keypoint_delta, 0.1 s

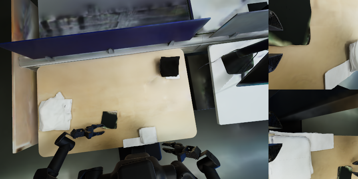R 243 1002 -385, -73 67 -11, -15 0 99, 30. L -297 1092 -266, 74 67 -2, -3 0 -100, 47. Camera 1131, -1 100 10, 100 1 0

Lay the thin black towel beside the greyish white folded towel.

R500500500501500496499500504 L500503499500499496500499505
